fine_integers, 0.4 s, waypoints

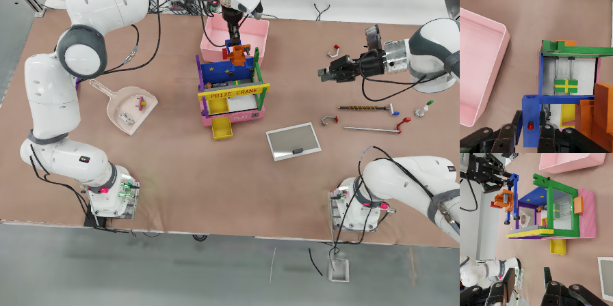R 318 -281 397, 5 83 -56, 14 -56 -82, 36. L 522 32 320, -1 -3 -100, -97 -26 2, 20. Camera -207 10 1090, 32 1 -95, 5 -100 1
31820,-28070,39687,-21594,-1258,-1384,3590,52170,3186,32015,24683,-18960,78,2021

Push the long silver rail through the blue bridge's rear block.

31701,-28356,39972,-21635,-1137,-1527,3546,52491,2622,27485,24363,-19666,432,0
